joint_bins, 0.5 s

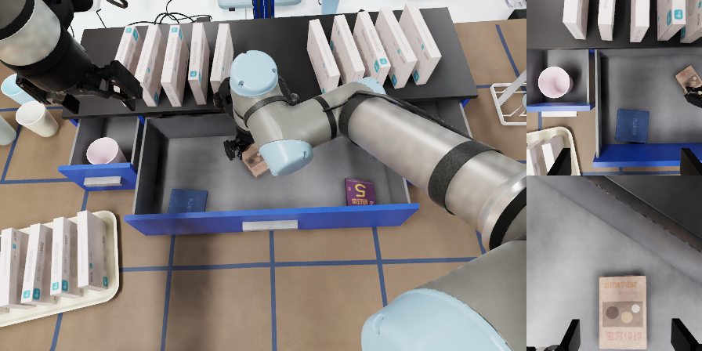R joints 114 -59 90 -130 -89 -10, 583 33 83, 13 9 -99, 55 -83 0, 77. L joints -89 -86 -92 -83 89 2, 507 246 371, 17 -2 -99, -1 -100 2, 88. Camera 177 -20 808, 41 4 -91, -2 -100 -5

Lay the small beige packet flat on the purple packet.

128 135 132 117 128 128 224 133 133 116 133 128 132 255
